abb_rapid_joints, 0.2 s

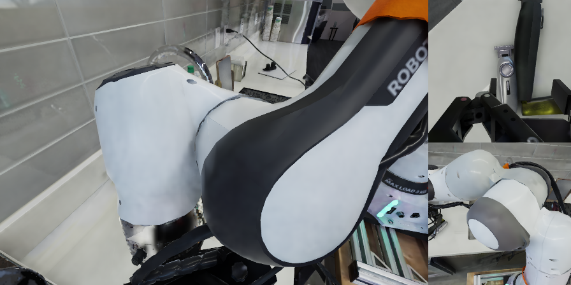R joints 40 25 8 -109 20 134 74, 388 501 298, -22 22 -95, 67 74 2, 66. Camera 337 568 688, 26 -75 -60, -93 -37 5
MoveAbsJ [39.8,25.4,7.8,-109.5,19.9,134.2,74.3], vmax, fine, tool0;
g_MoveTo 65.7;

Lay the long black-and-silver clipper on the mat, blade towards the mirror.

MoveAbsJ [40.0,27.4,8.4,-105.8,21.1,131.9,75.8], vmax, fine, tool0;
g_MoveTo 65.2;
